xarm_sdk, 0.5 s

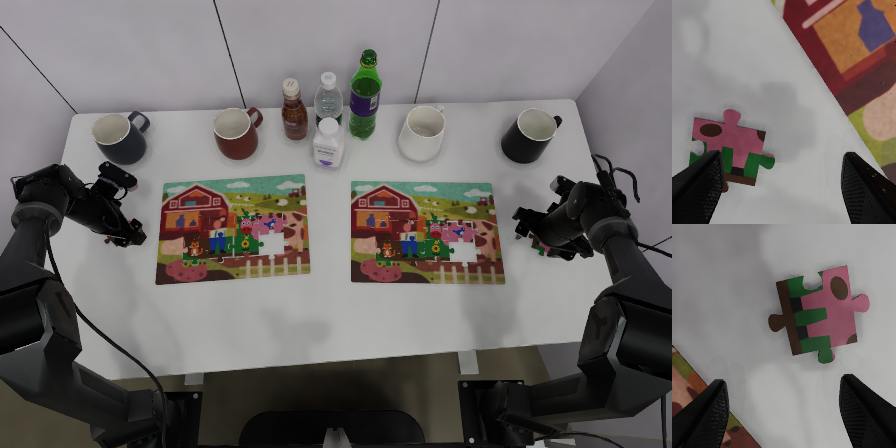R 300 -413 46, 9 -4 -100, -57 -82 -2, 60. L 344 399 46, 8 -8 -99, -54 -84 2, 65. Camera 11 -3 848, 39 -2 -92, -3 -100 1
right.set_servo_cartesian([300.1, -412.7, 45.8, -178.9, -5.5, -34.6])
right.set_gripper_position(512)
left.set_servo_cartesian([344.1, 398.8, 46.5, 178.6, -6.2, -32.3])
left.set_gripper_position(553)

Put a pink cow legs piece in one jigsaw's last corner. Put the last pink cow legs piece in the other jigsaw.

right.set_servo_cartesian([305.1, -446.6, 27.5, -179.8, -7.8, -21.6])
right.set_gripper_position(514)
left.set_servo_cartesian([352.0, 450.4, 27.2, 179.1, -8.5, -42.6])
left.set_gripper_position(556)
